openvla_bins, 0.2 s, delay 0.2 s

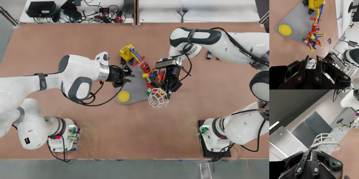R 171 38 727, -27 91 -31, -68 5 73, 4. L -18 -60 752, 66 8 74, 51 -78 -37, 30. Camera 1058, 0 -34 -94

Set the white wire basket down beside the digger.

116 126 138 176 128 108 0 119 107 160 103 117 86 87
